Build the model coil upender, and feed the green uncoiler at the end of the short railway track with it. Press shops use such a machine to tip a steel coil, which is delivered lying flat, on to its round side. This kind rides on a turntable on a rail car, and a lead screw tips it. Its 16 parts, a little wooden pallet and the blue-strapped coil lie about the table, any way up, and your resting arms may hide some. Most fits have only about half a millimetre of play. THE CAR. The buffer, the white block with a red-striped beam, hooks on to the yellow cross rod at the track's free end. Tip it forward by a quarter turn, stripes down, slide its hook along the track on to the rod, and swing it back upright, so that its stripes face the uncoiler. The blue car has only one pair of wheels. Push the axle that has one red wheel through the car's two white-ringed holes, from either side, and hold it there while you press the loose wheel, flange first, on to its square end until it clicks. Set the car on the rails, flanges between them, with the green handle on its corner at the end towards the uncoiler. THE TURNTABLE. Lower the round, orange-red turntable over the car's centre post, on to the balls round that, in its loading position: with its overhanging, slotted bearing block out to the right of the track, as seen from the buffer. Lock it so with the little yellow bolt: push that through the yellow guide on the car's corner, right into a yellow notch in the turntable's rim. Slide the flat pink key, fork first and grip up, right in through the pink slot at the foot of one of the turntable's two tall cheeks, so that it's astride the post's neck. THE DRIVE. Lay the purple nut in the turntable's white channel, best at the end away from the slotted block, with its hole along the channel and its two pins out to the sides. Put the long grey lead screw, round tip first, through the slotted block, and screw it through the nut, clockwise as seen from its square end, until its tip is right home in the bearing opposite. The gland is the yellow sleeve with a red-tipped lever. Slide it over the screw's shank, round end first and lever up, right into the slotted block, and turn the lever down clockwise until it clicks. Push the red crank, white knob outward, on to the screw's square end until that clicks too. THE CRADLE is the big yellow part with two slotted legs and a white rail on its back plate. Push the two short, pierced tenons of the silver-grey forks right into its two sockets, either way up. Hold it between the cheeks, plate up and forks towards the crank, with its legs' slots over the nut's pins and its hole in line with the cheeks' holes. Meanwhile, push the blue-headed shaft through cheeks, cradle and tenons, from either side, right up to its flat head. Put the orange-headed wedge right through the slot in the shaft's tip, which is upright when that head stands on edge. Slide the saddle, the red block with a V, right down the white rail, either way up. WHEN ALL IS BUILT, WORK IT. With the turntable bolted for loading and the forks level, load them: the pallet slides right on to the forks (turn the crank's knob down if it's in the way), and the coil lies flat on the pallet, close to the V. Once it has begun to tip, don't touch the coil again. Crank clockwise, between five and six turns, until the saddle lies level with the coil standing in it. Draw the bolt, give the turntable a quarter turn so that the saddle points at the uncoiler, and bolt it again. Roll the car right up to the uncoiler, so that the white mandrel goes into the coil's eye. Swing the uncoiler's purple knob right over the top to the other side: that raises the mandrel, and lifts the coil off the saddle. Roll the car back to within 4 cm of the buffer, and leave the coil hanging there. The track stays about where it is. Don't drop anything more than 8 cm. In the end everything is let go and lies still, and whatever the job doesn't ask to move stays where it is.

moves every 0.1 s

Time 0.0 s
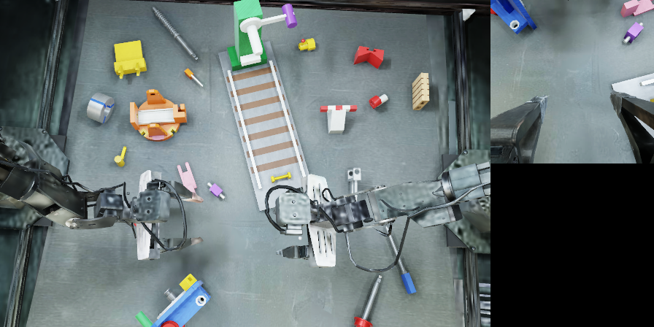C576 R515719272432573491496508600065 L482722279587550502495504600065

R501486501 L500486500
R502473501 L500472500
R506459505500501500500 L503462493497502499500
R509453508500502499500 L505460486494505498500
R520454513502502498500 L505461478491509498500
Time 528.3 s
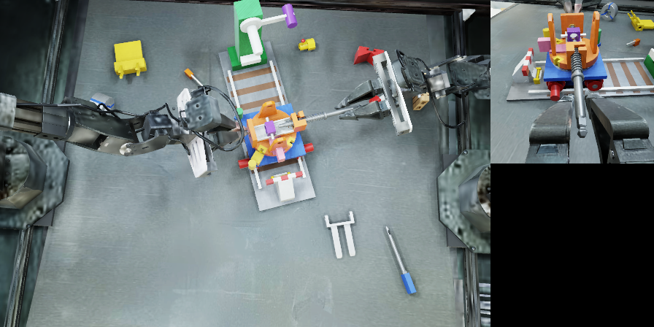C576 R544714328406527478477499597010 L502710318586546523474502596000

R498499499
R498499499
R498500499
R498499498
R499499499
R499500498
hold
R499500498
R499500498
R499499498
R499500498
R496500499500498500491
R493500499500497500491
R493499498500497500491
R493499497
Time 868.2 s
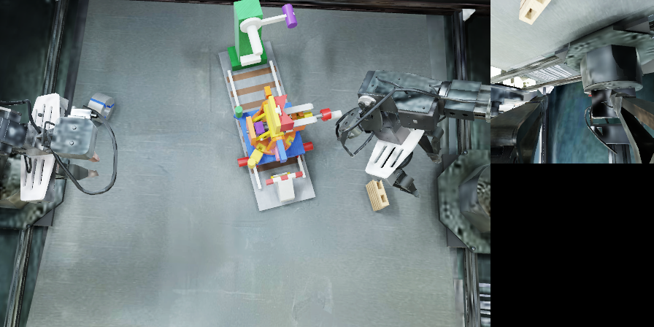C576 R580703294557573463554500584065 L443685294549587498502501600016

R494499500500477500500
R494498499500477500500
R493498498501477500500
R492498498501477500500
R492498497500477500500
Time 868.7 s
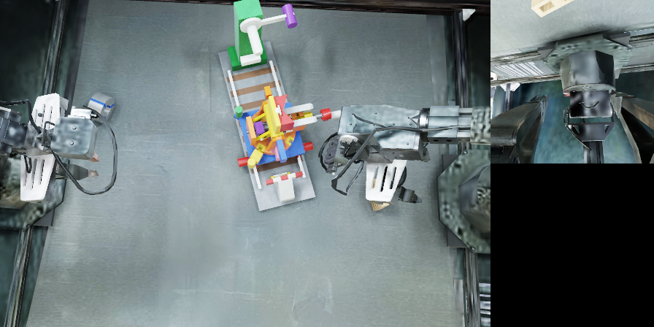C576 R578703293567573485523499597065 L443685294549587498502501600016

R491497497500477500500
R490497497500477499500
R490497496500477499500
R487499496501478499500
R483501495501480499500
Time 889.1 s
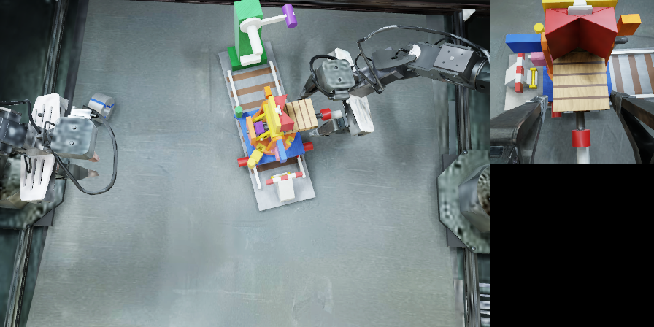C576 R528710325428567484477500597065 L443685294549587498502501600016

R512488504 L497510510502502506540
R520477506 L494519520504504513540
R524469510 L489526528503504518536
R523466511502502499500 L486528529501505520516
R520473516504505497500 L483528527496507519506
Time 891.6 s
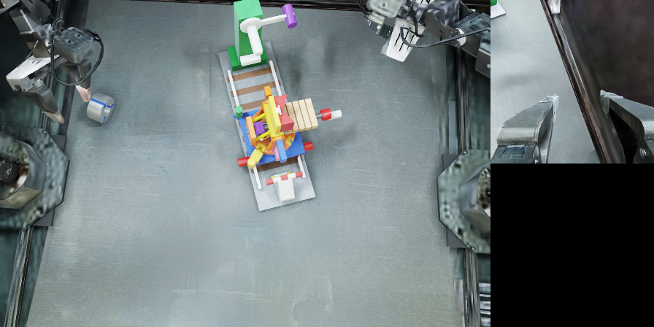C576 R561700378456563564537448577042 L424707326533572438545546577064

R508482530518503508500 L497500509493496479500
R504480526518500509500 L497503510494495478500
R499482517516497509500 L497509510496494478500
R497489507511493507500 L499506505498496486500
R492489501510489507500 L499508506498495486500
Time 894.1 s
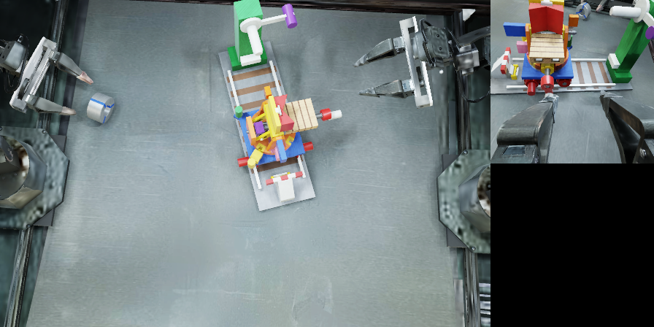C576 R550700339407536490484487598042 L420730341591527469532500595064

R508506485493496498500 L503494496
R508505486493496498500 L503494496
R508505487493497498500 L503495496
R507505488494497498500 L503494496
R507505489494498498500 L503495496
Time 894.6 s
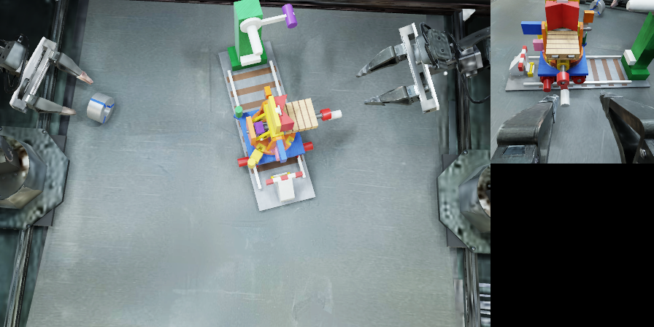C576 R552702335409537482479494598042 L420730341591527469532500595064

R507505488494497498500 L503495496
R507504489495498499500 L503494496
R505504491496498499500 L503495495
R504503494497500499500 L503494495
R503502496 L503494496
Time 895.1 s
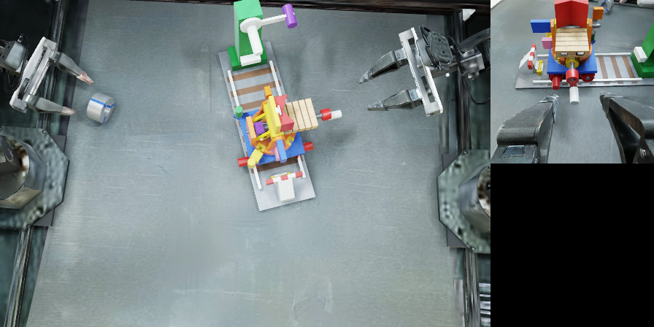C576 R553702332410538479476498597042 L420730341591527469532500595064

R503501496 L503494496
R503502496 L503494496
R503502496 L503494496
R503502496 L503495495
R503502496 L502496497
R503501497 L501496498
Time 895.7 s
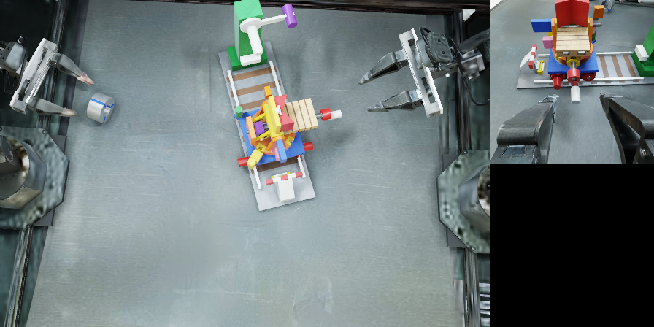C576 R554703332410538479476499597042 L420729340591526469532500595064

R502501497 L501497499
L501497499
L501497499
L501497499
L501497499
L501497499
L501497498
L500498499
hold
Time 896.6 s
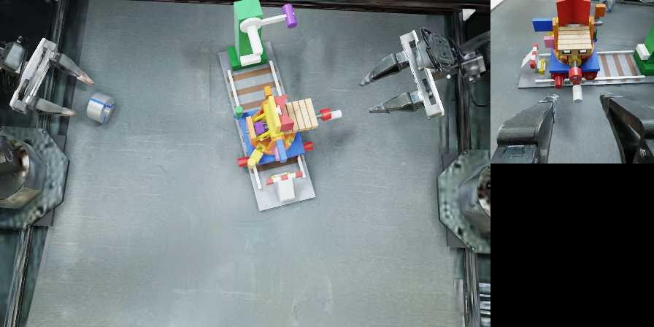C576 R554703332410538478477500597042 L420729340592526469532500595064

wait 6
L503500498
L505501496
L507502495
L508502494
L511503494
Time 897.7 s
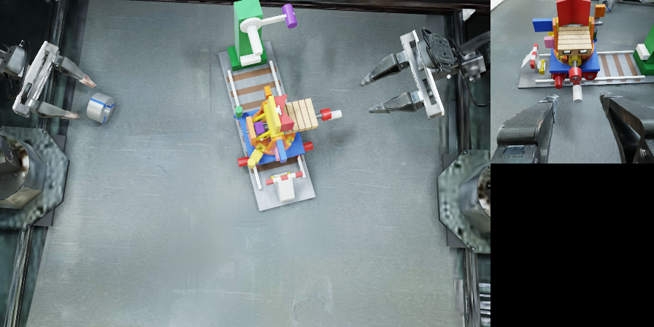C576 R554703332410538478477500597042 L422729338592526470531499595064

L513503495
L510503496
L509504496
L509504497
L510504496
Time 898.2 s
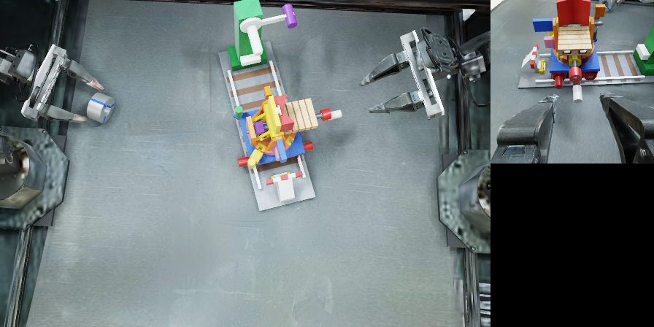C576 R554703332410538478477500597042 L426729337592526470531498595064

L510504496
L509504496
L509504495
L507504496
L505503496
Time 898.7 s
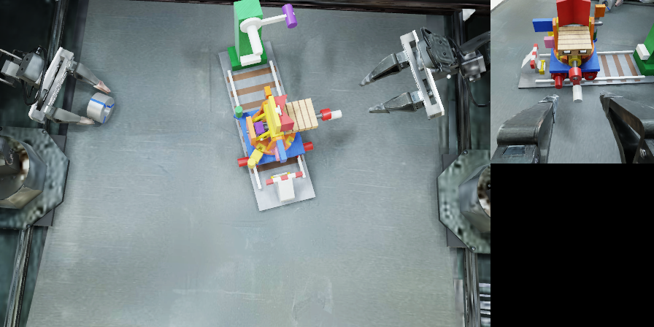C576 R554703332410538479477500597042 L429730336592526470531498595064

L503502498
L502502498
L502502498
L502502498
L502502498
L501502498
L501502498
L501501498
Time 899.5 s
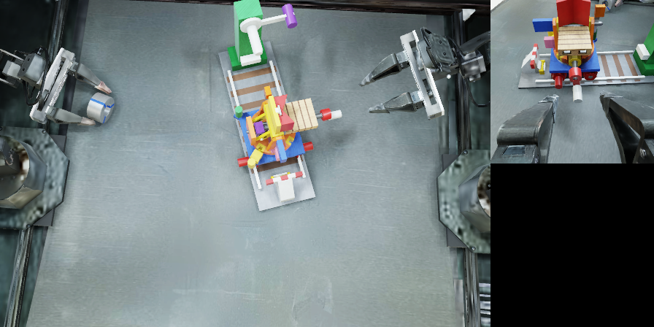C576 R554703332410538479477500597042 L429731336592526470531499595064

L501501498
L501501498
hold
L501501498
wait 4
L500500500500500500460
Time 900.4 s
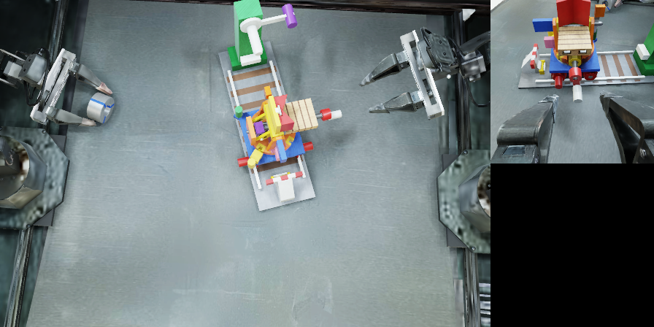C576 R554703332410538479477500597042 L430731336592526469532499595060

L500500500500500500460
L500500500500500500460
L500500500500500500460
L500500500500500500460
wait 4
L500497500
L500494500
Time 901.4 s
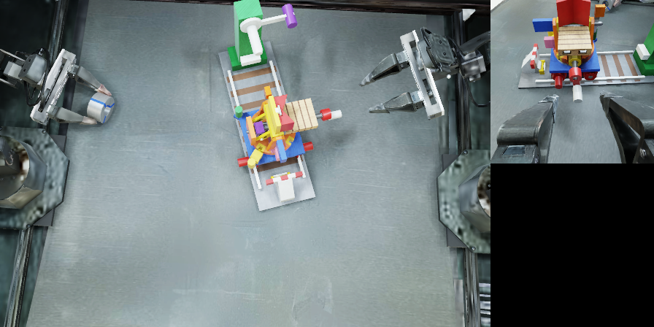C576 R554703332410538479477500597042 L430731336592526469532499595056

L500490501
L500485501
L500481500
L500479500
L500485500
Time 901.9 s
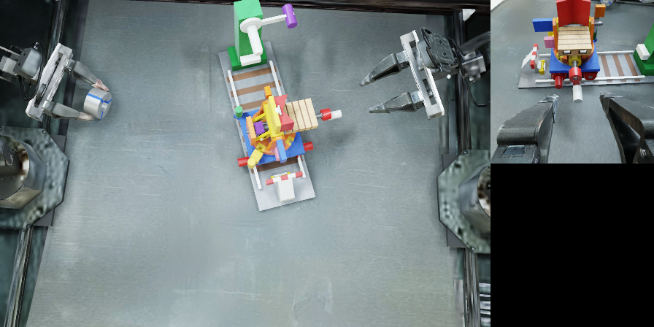C576 R554703332410538479477500597042 L430725336592526470531500595056

L500492500
L500496500
L499497500
L500498500
hold
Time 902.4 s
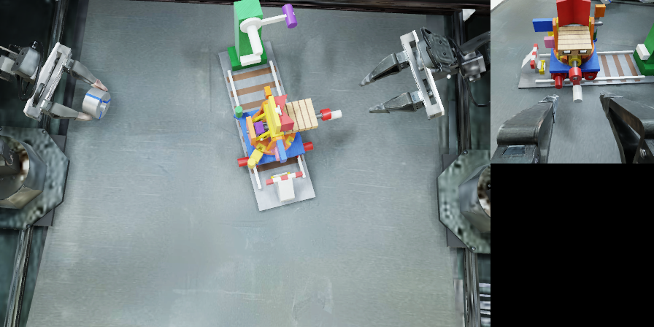C576 R554703331410538478477500597042 L430723335592526469532500595056

L500499501
L500499502
L499499502
hold
L500499502
L500498501
L500499502
hold
L500499502
L500498501
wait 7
L500490507505507500490
L500479512509513499490
L500470514512518499490
L500467514513520500490
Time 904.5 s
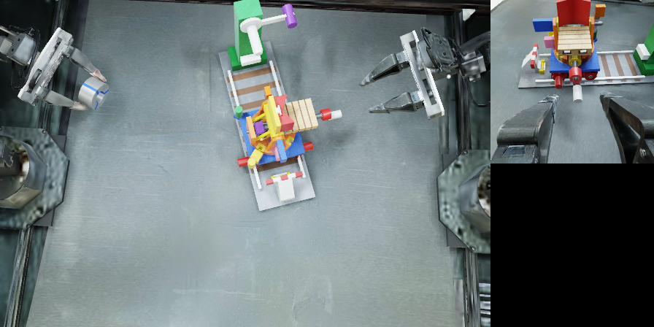C576 R554703331410538478477500597042 L430716338586528458546491589056

L500464512513520501490
L500462510513520502490
L500462508513520503490
L500463507514520504490
L502468509514520504490
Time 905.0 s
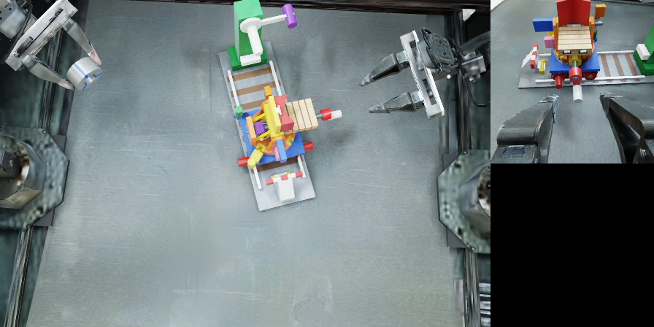C576 R554703331410538478477500597042 L430700340570540440570479568056

L504472512514520503490
L508479517514519503490
L511484521514519503490
L515488523514519502490
L518491524514519501490
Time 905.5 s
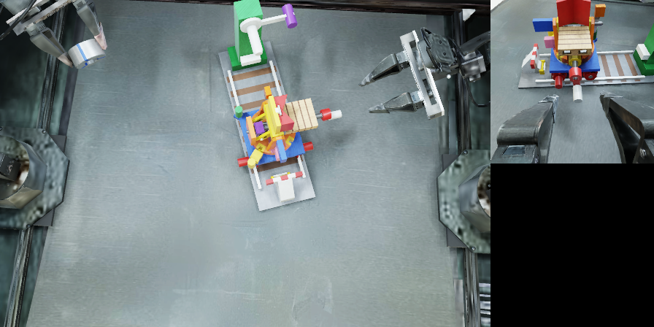C576 R554703331410538478477500597042 L433693346548554432587472540056

L522491524514519500490
L524492524514519500490
L527491523515520500490
L528490522515520499490
L531490520515520499490
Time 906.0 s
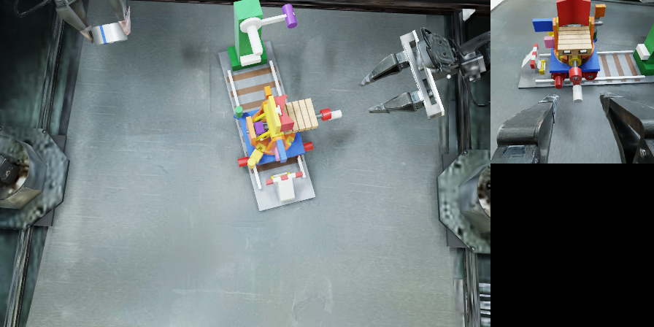C576 R554703331410538478477500597042 L443690354528568432595469507056

L534489518515519498490
L536489516515519498490
L538488514516519497490
L540487511516519497490
L541486509516519497490
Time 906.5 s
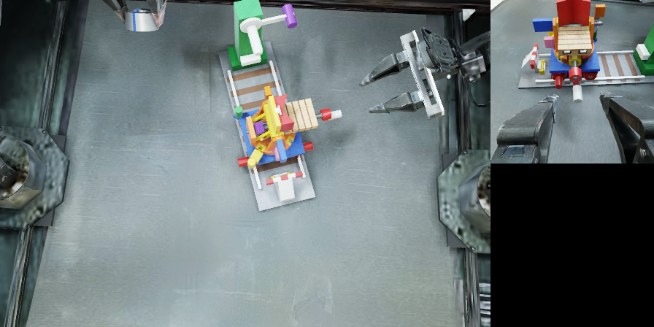C576 R554703331410538479477500597042 L458686358511580441592469474056

L543485506515519496490
L543484502515518496490
L531488501511512496490
L531487499511512495490
L534486499512513495490
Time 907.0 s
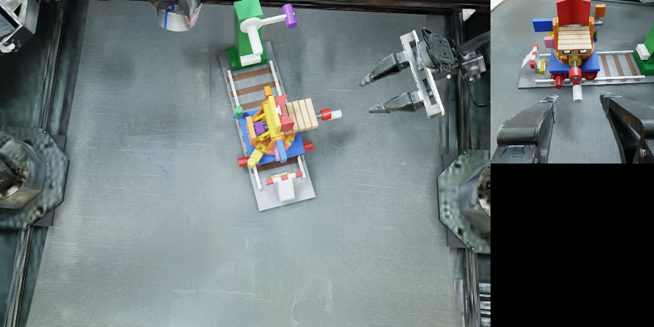C576 R554703331410538479477500597042 L472682358502589454582472450056

L530487499511511495490
L533486492511513495490
L535484491512514494490
L531485492511512494490
L533486488511512494490
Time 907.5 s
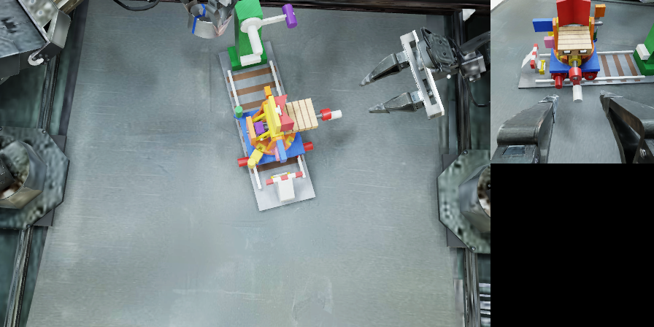C576 R554703331410538479477500597042 L485679353499594466570477432056

L535486486512512493490
L532487487511511493490
L534490484511511492490
L536494484511511492490
L535495484511510492490
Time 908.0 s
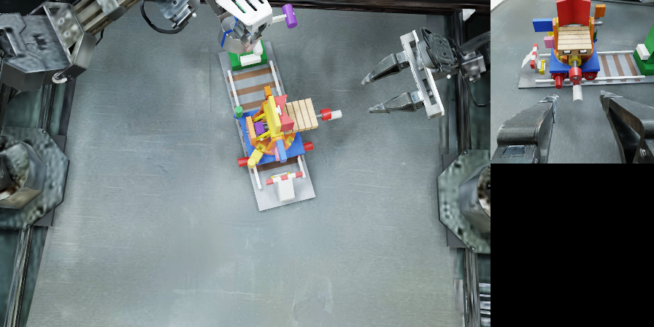C576 R554703331410538479477500597042 L498678346500598479557482420056

L535498482511510492490
L537501481511510491490
L538502482510510490490
L537502480510510490490
L537502479511510490490
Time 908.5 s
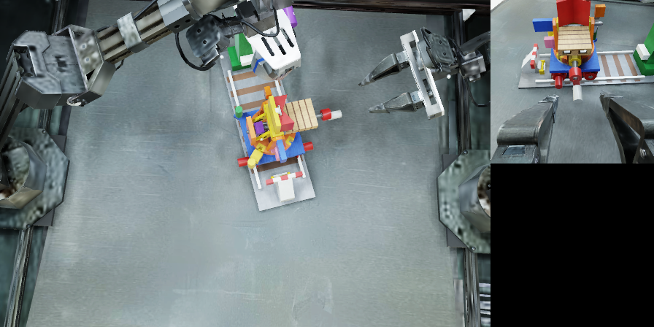C576 R554703331410538479477500597042 L512682337507599491543489411056

L537502478511511490490
L536506476510511491490
L533506477509510491490
L528504481508508491490
L520508486506506493490
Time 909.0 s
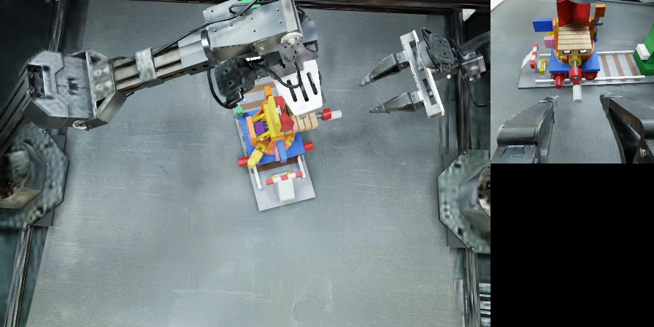C576 R554703331410538479477500597042 L524688327515599500530495405056

L514510492505504494490
L510505495504504494490
L509497496504503494490
L507491498503502494490
L505490499503502494490
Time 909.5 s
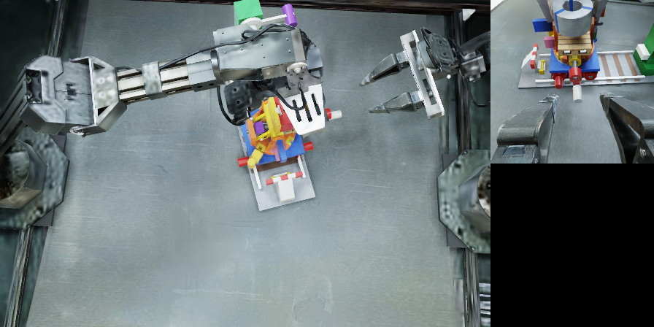C576 R554703331410538479477500597042 L527698325515599502527498404056

L504489500502502494490
L504487501502501494490
L504488500502501495490
L504487500502501495490
L504485500502501495490
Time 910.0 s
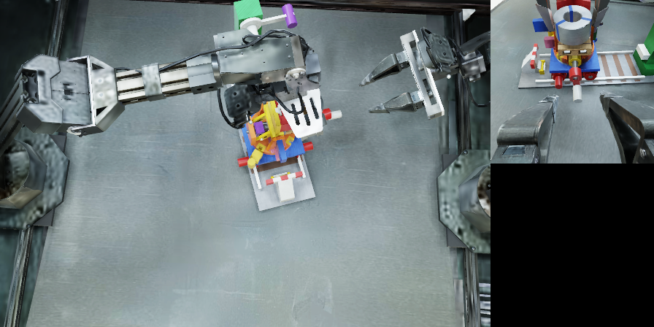C576 R554703331410538479477500597042 L527701325515599502527498404056

L504483500502501494490
L505481500502501494490
L505480500502501494490
L505480501502501494490
L504480500502501495490
L504480500502501495490
L504479500502501495490
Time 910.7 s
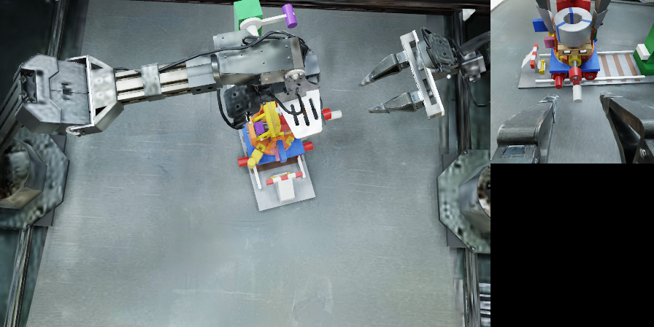C576 R554703331410538479477500597042 L527702325515599502527498404056

L505480500502501494490
L506479500502501494490
L506479500502501494490
L506479500502501494490
L506479500502501494490
L506480500502501494490
L505479500502501494490
L506479500502501494490
L505480500502501494490
L505479500502501494490
L505479500502501494490
L505479500502501495490
L505479500502501495490
L505479500502501494490
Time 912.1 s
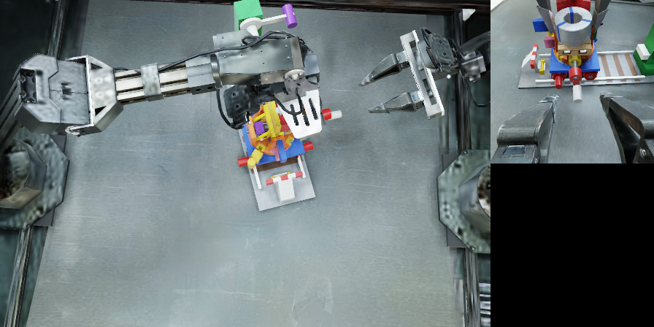C576 R554703331410538479477500597042 L526702325515599503527498404056

L506479501502501494490
L506479500502501494490
L506479500502501494490
L506479500502501494490
L506480500502501492490
L505480500502501490490
L504480500502501489490
L504480501502501488490
